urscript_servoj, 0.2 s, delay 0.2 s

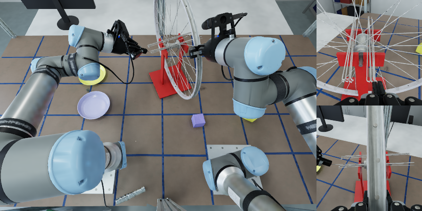R joints 106 -126 118 -135 -87 -3, 358 -116 491, 72 26 -64, 35 -94 0, 24. L joints -81 -76 -121 -53 35 67, 474 94 363, 30 -78 -55, -93 -36 0, 4. Camera -114 24 942, 46 0 -89, 0 -100 0
servoj([1.8586, -2.2004, 2.0618, -2.3501, -1.5174, -0.0518]) # right
rq_move(184) # right
servoj([-1.4109, -1.3338, -2.1139, -0.9198, 0.6183, 1.1615]) # left
rq_move(244) # left

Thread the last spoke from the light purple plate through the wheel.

rq_move(254) # right
servoj([-1.4799, -1.3887, -2.0929, -0.7993, 0.6444, 1.0535]) # left
rq_move(255) # left
